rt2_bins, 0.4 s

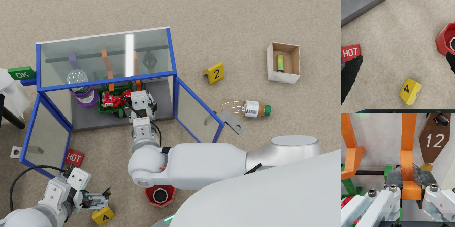R 570 44 222, 95 -11 -30, -11 -99 0, 14. L 316 227 201, 43 -38 -82, -67 -75 0, 100. Camera 103 66 1172, 34 -9 -94, -25 -97 0

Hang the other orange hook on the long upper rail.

0 147 126 128 128 129 128 255 128 128 128 128 128 128 0
